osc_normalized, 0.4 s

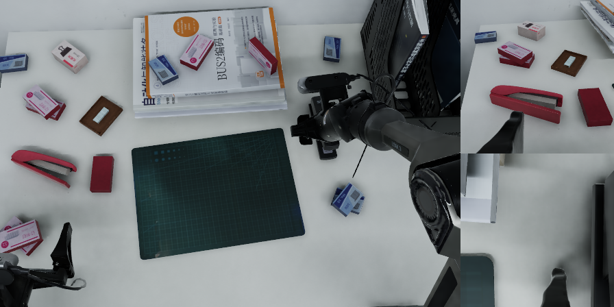R 387 -206 14, 34 2 -94, 10 -99 1, 61. L 168 278 157, 95 -5 -32, -6 -100 -3, 101. Camera -3 -10 854, 38 -2 -93, -3 -100 0

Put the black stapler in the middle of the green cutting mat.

[-0.001, -0.002, -0.002, -0.002, -0.004, 0.002, 0.27, 0.000, 0.000, 0.000, 0.000, 0.000, 0.000, -1.00]
